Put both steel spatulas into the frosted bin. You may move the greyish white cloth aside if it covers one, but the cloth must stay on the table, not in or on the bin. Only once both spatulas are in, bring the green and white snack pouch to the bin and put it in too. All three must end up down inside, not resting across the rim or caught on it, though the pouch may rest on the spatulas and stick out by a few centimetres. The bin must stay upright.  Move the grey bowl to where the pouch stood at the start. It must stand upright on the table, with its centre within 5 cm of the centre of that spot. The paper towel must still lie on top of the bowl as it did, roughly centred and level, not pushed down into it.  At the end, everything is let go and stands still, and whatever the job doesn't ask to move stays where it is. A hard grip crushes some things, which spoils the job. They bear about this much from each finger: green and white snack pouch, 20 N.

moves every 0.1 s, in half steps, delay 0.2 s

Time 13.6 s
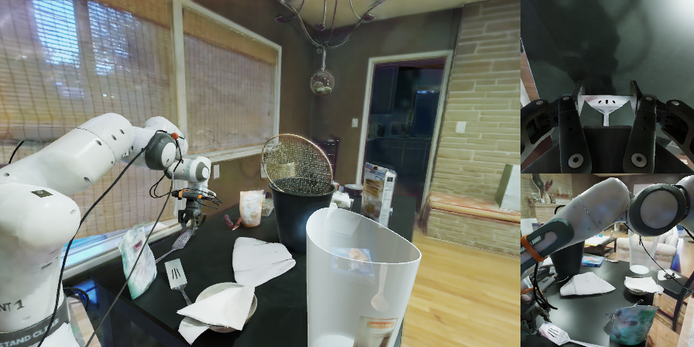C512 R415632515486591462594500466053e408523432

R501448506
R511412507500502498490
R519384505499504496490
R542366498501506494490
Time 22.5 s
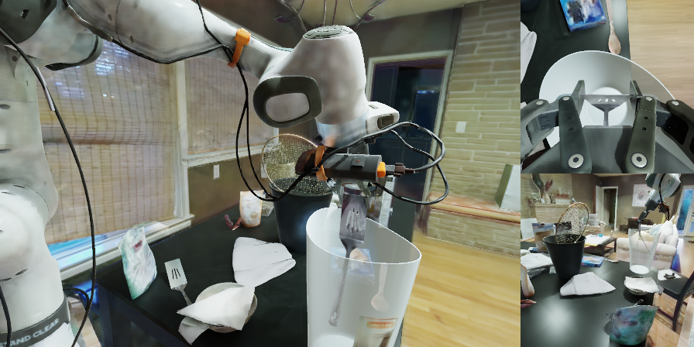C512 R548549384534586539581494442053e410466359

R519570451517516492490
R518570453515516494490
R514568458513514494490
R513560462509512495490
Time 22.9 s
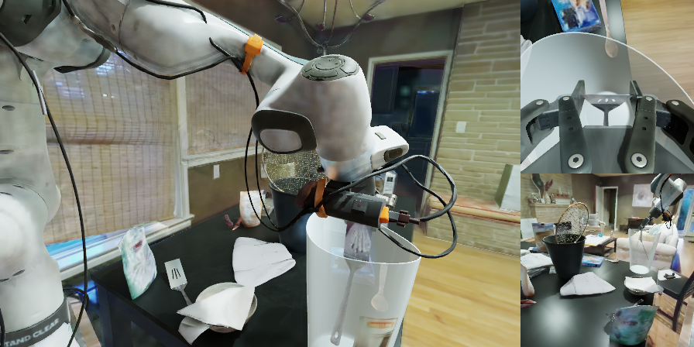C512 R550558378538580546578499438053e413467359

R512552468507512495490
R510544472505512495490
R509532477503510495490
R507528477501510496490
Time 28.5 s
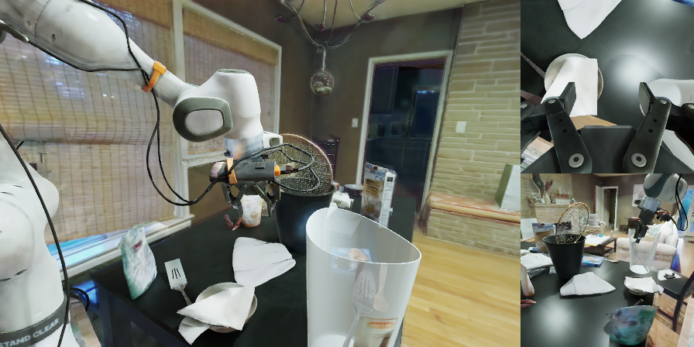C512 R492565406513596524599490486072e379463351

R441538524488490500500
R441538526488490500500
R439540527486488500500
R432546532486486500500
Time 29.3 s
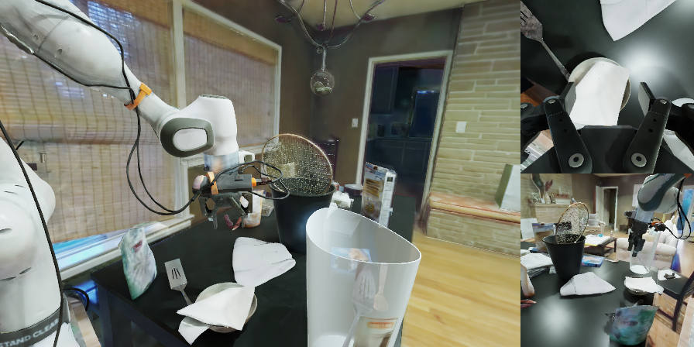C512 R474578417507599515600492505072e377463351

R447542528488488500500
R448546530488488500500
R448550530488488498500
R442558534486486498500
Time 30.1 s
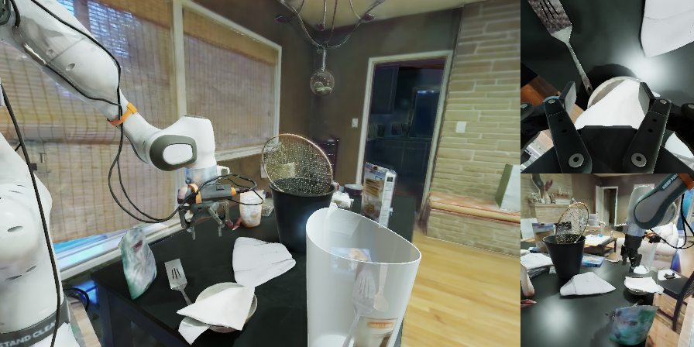C512 R456591426504600507597494524072e379463355

R452550531488488500500
R450554533488488498500
R450556533488486498500
R443562538488484498500
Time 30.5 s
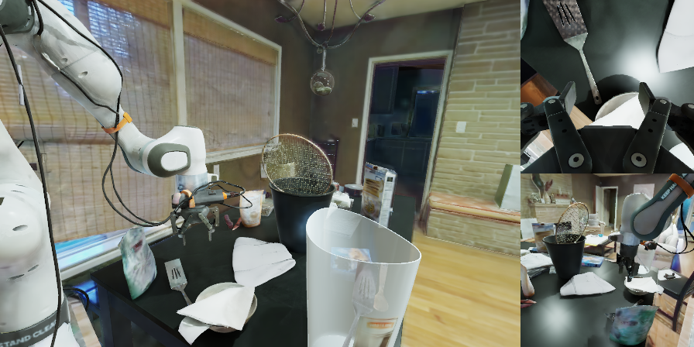C512 R447598431504600501594496534072e382463359

R452554533490488497500
R452558533490488497500
R452562535490488497500
R449564539490486497500
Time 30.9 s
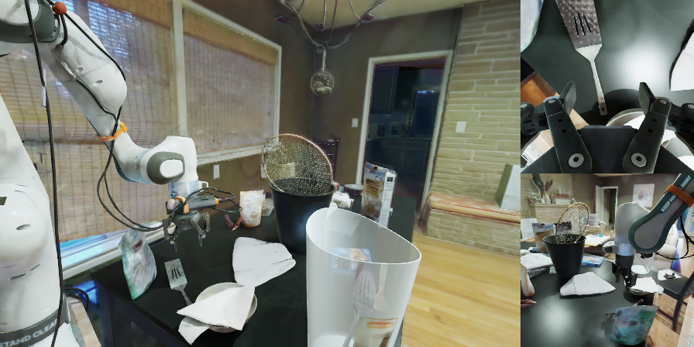C512 R439606435504600497590498543072e387463365

R457556538492488497500
R465556535492492499500
R474554530494494499500
R481550525494496499500
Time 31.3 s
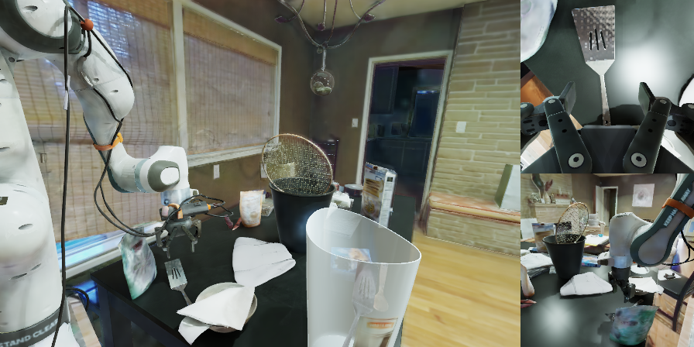C512 R432614438506600492586499551072e392464371

R483546523
R487540520496500499500
R489532520498500498500
R490528518
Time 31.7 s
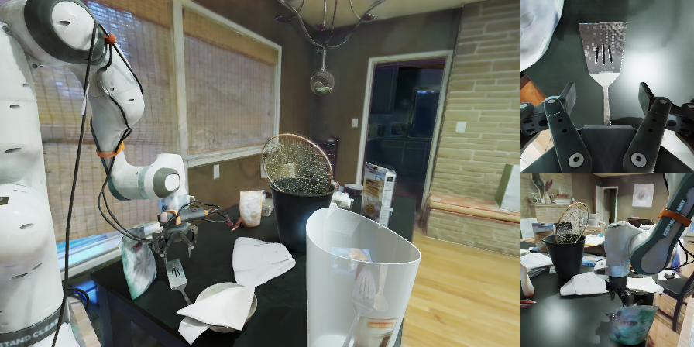C512 R429620440506599490584500554072e398466376

R492524515497500496500
R494524513
R494524513
R498520512497502496500
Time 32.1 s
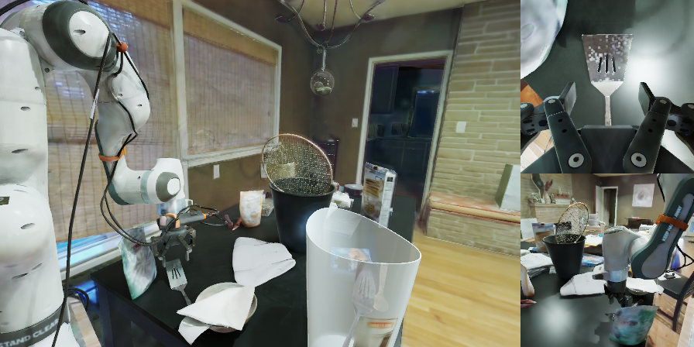C512 R427623442506599489583501556072e401468380

R501516510
R503510510
R505508507
R505506507
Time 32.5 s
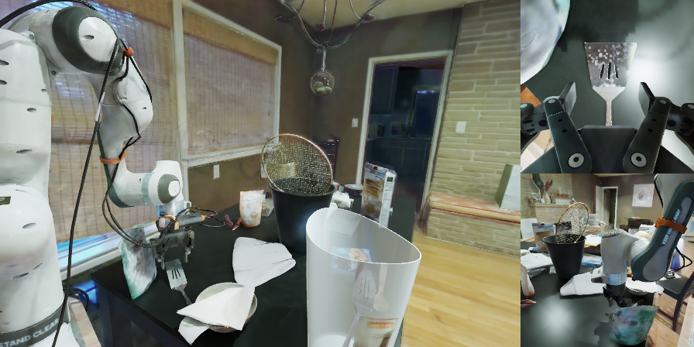C512 R425625442506599489583501556072e403469382

R505506505
R503506506
R503504504
hold
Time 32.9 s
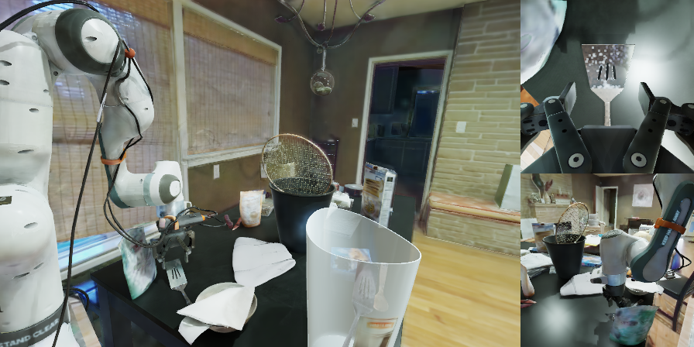C512 R426626443507599488583501556072e403469382

hold
hold
hold
R499498496
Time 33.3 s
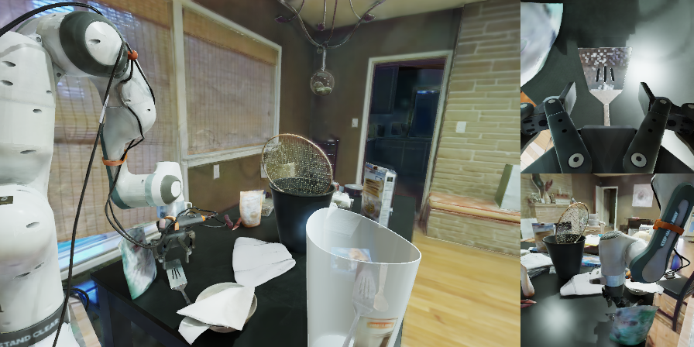C512 R426626444507599488584500555072e404470383

R499498496
R499498496
R499498496
R499498496
R501522494
R503546492
R503560492
R500566498
R499556504505500505500
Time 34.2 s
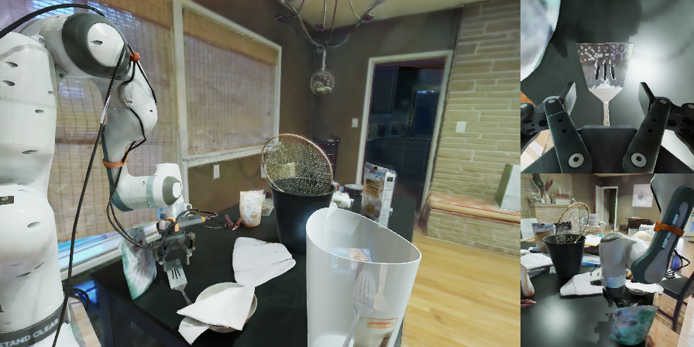C512 R427628442509599487583500556072e405470384

R497544510505500503500
R498528512
R496516515
R496508515
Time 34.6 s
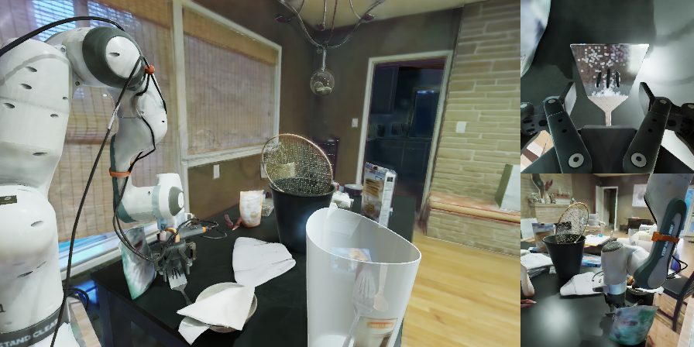C512 R427636440509599486583500556072e410474389

R496506513505500503500
R497504508505500503460
R499504504502502502460
R500502502502500502460
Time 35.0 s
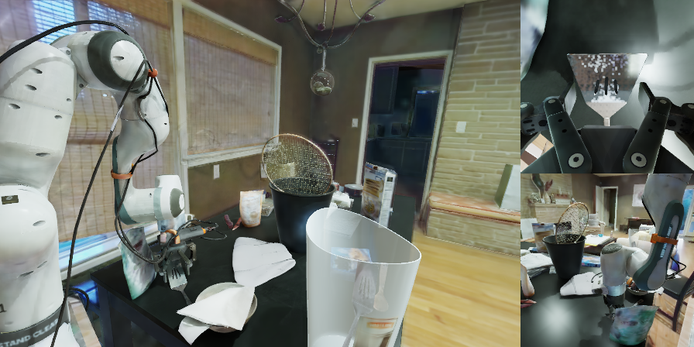C512 R427637442508599487583500556071e411475391

R500502500500500502460
R500500500500500500460
R500502498500500500460
R500500498500500500460
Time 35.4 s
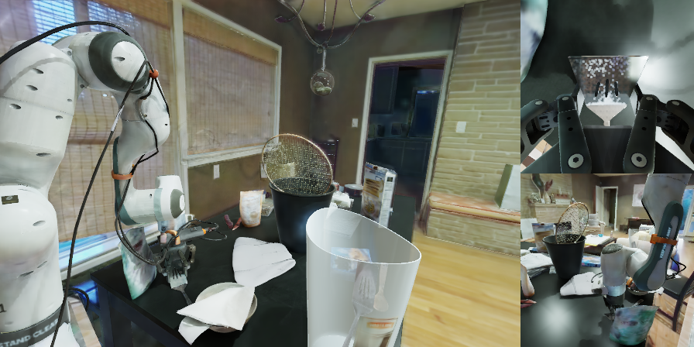C512 R427637442508599488583500556054e412475391

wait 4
R502498516500506500490
R504496532500510500490
R505496548500516500490
R504496556498518500490
R499496549496516501490
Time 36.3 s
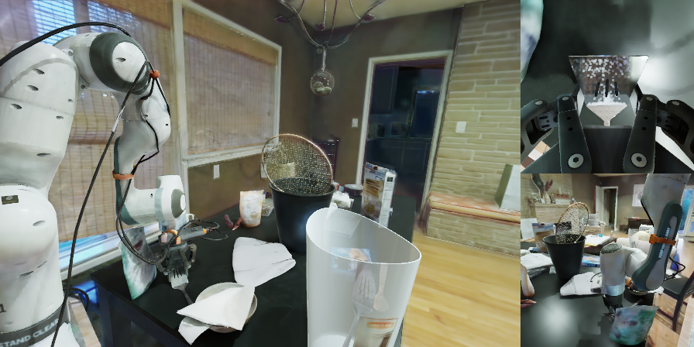C512 R428637444508599489584499554054e412475391

R496496543496514501490
R495498535496512501490
R496498529496512501490
R495498525494510501490
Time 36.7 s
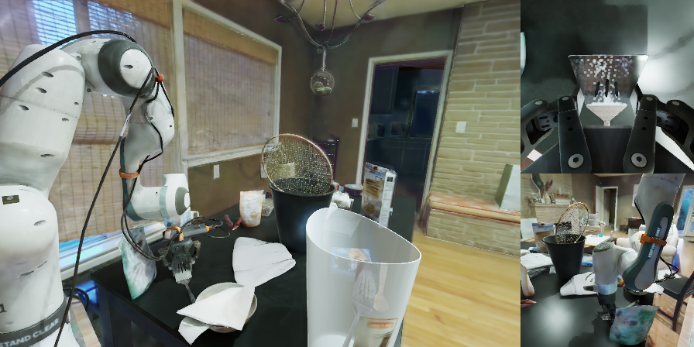C512 R429637451507599490588499548054e413477394

R493498523494510501490
R493498523494510501490
R491498523496510501490
R491498521496510501490
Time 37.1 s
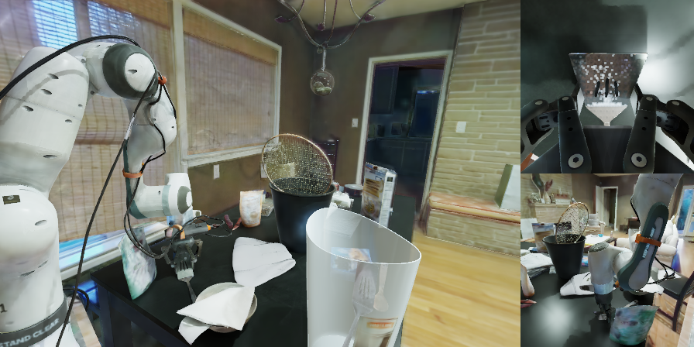C512 R430637454507599489589499545054e414478395

R490498516496508501490
R491498509494506503490
R491496505494504503518
R491496505496504503518
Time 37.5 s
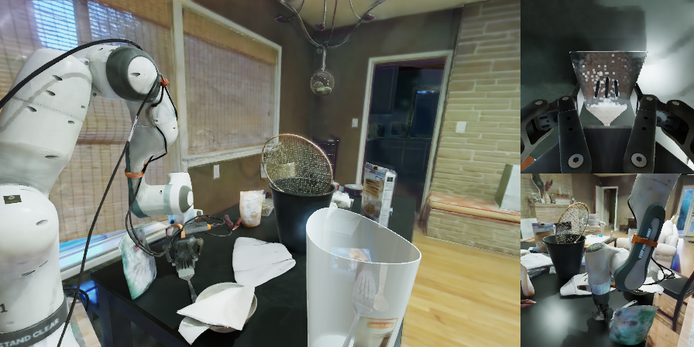C512 R430637457506599489591499542054e414479397

R490496503496502501518
R490496503496502501512
R492494501
R494494501
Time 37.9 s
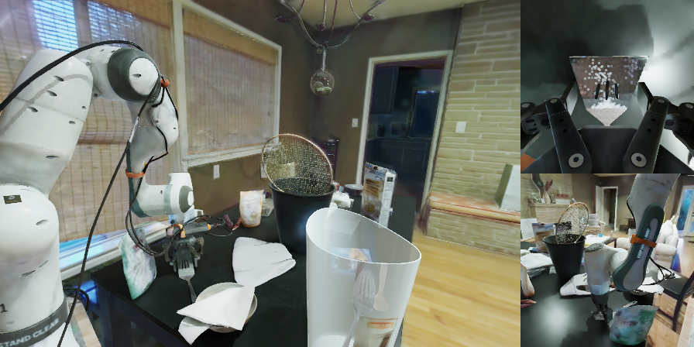C512 R430638457506599489591499541071e414480397

R498496500
hold
hold
hold
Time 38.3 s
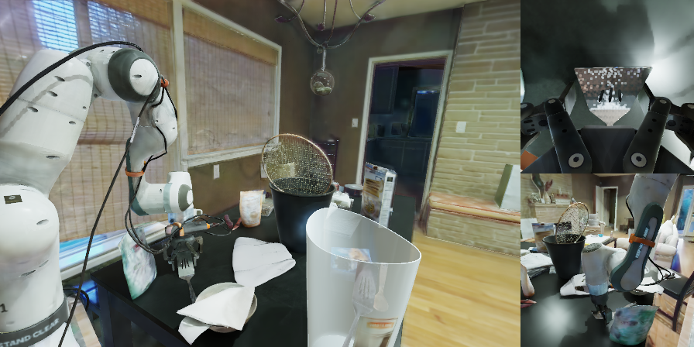C512 R428637458506599487591500541072e414480397

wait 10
R499492504485500494506
R497486510472500488506
R495480521461500481505
R490482532457498478500
R491490536453500478500
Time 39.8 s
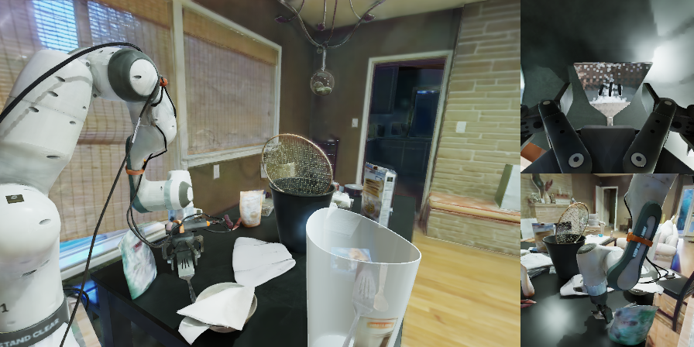C512 R429636456509597479591500541078e413480399

R495500535453500478500
R499508536451502481500
R503512536451502481500
R506520531466502485500
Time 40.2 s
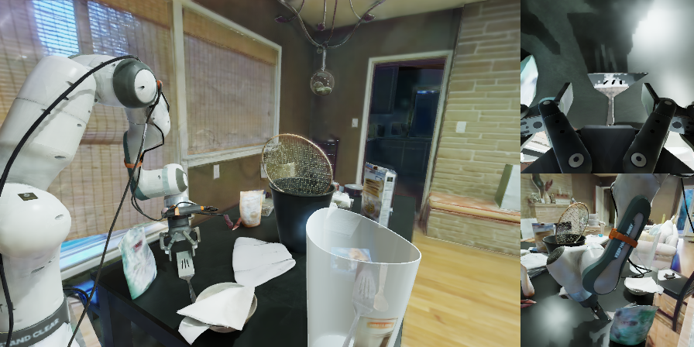C512 R427629459521588457591499542078e408484406

R508526525481502491500
R510528517491502495460
R514522510495502497460
R513516508498502498460
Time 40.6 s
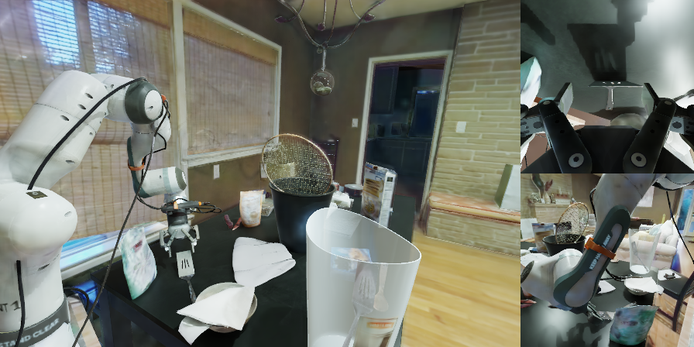C512 R426629462526578443591501542077e406492415

R509514507498500498460
R507514505500500498460
R505514503500500498460
R505512503500498500460
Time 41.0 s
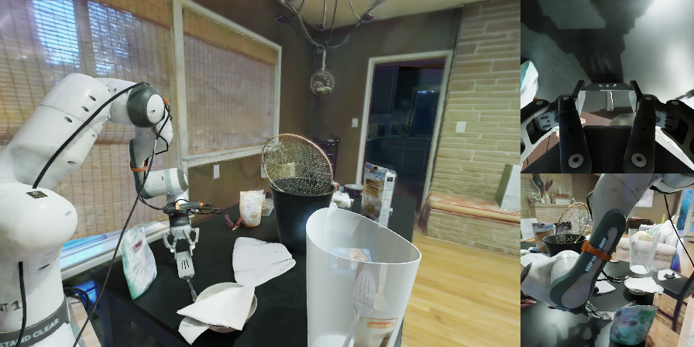C512 R427630463526577441591501541053e407493417

R502508502500498500460
R500506502
hold
hold
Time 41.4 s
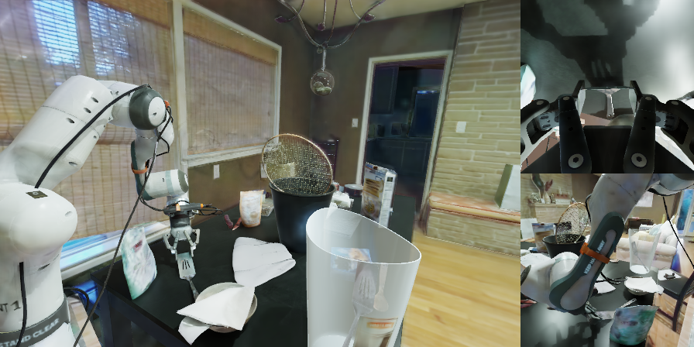C512 R427631463526576441591500541053e407495417

hold
R502476512
R505454523
R505418536502502502490
R501388538502504502490
R508358527508512503490
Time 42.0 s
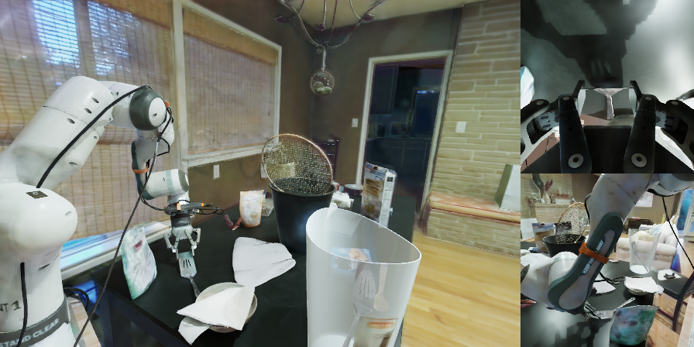C512 R428630465527577442591499541053e407495417

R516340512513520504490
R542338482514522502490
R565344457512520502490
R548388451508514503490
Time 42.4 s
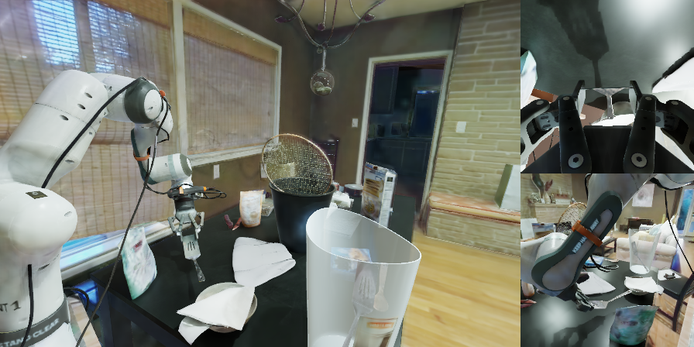C512 R431614472526579444593494535053e406490413

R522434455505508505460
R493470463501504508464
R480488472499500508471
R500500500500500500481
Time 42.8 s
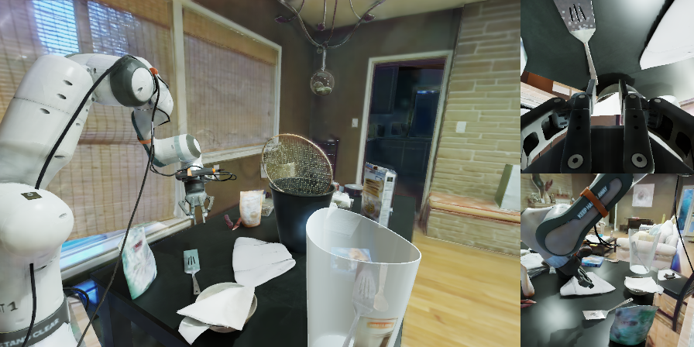C512 R441598469524581446596490528024e406482405

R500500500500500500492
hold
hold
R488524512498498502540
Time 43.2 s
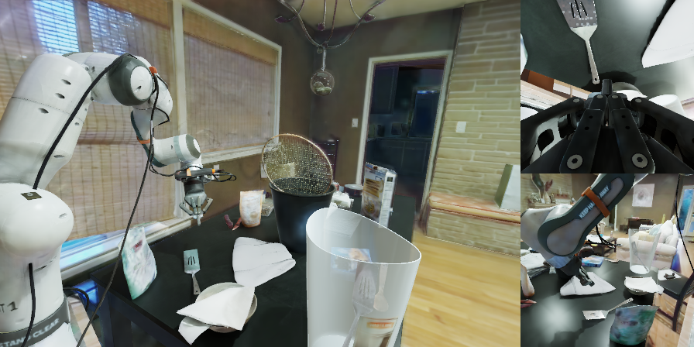C512 R441599468524581446596491528000e406481404

R476550519497496505540
R469564524495496507540
R464578533495496509540
R465586537495496509540
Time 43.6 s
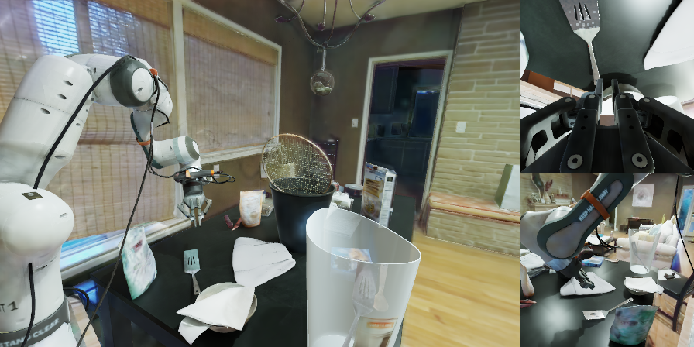C512 R439601468524580445595492529018e406483406

R469578539495496509540
R470580534497498506536
R476576532497498506527
R482566527499500504517
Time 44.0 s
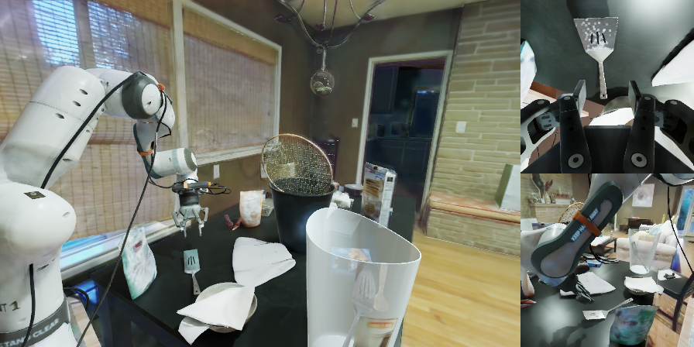C512 R433613471522579443594497533056e407489413

R491560521500500502507
R498550516
R504544512
R505536509
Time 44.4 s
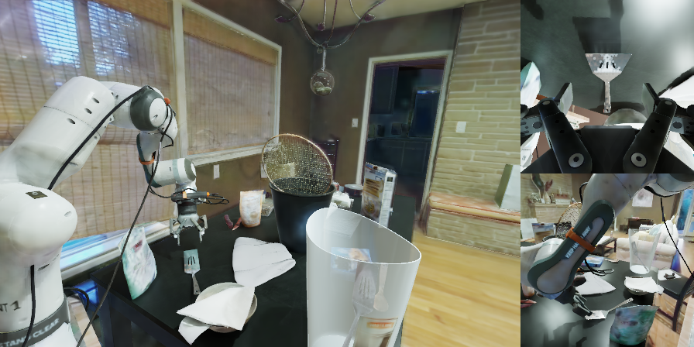C512 R430623473521579442594501534078e408496418

R507526509
R507522509
R507520509
R507520509
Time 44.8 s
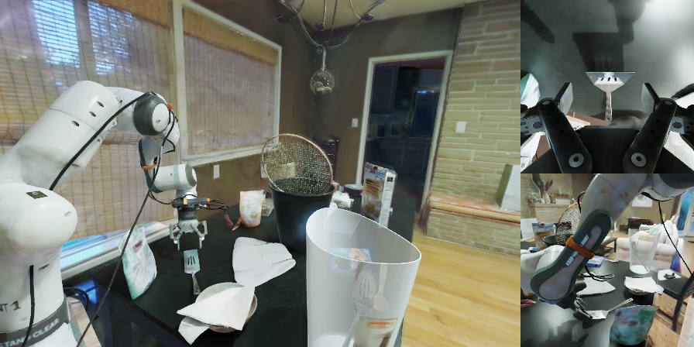C512 R430628472520579441594502534078e409498420

R507520509
R509520509
R507514509
R507510509
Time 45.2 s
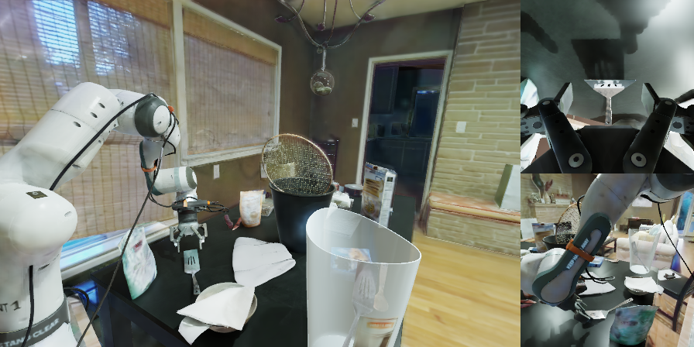C512 R430631472519579442594502534078e409500420

R508506511
R508504511
R508502511
R508502511
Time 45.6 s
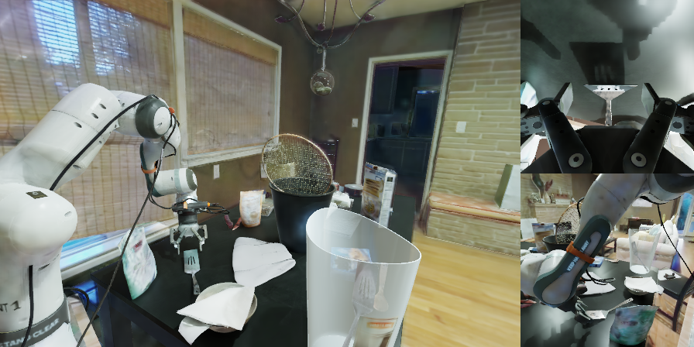C512 R430632472519579441594502533078e409500421

R505502509
R503502506
R503502504
hold
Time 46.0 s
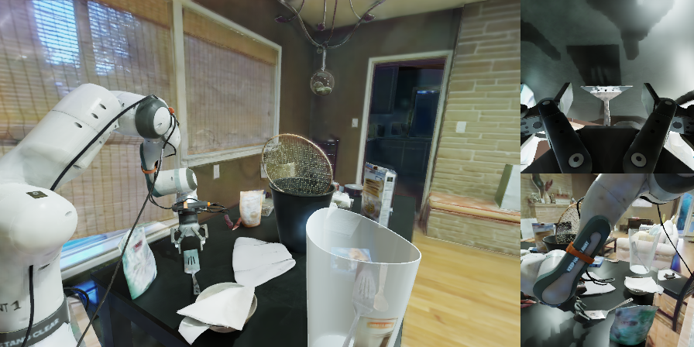C512 R431632473521579442594500534078e409500421

hold
hold
hold
hold
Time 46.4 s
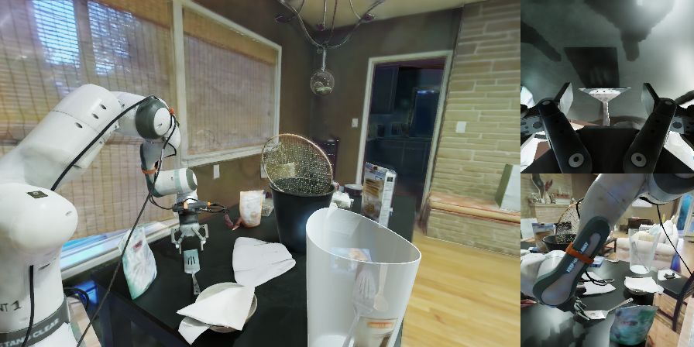C512 R431632473521579442594499534078e409501421

R501506492496500501500
R502512486492500499500
R504516483490500497500
R506514483490500497500
R502508488490500497500
R501500492492500499500
R501494494
